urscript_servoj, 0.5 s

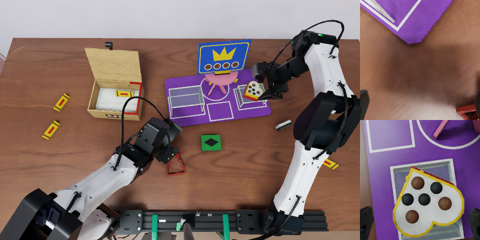R joints -11 141 127 -83 -27 -102, 456 -265 98, -1 47 -88, 100 -1 -1, 86. L joints -34 81 32 -8 -4 15, 273 89 60, 49 -23 -84, -68 -71 -20, 94. Camera 67 36 793, 35 -1 -94, 0 -100 1
servoj([-0.1886, 2.4542, 2.2108, -1.4456, -0.4788, -1.7861]) # right
rq_move(25) # right
servoj([-0.5889, 1.4193, 0.5607, -0.1362, -0.0694, 0.2640]) # left
rq_move(3) # left

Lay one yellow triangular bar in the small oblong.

servoj([-0.2232, 2.5039, 2.4322, -1.6073, -0.4713, -1.8180]) # right
rq_move(23) # right
servoj([-0.4632, 1.2896, 0.3857, -0.0117, -0.2100, 0.1328]) # left
rq_move(1) # left
